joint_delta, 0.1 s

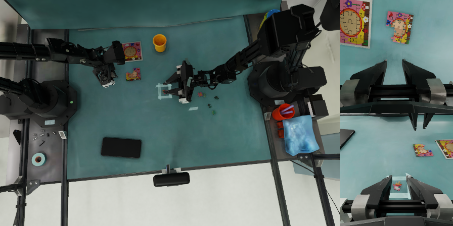R joints -2 21 49 0 -45 0, 17 -14 41, 4 91 -42, 100 -4 1, 27. L joints 22 -8 53 -2 28 13, 105 202 49, 9 -27 -96, -98 -18 -4, 30. Camera -271 -8 861, 21 -1 -98, -10 -100 -1

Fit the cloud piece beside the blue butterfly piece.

R504407539491652484501 L447552411502567643501
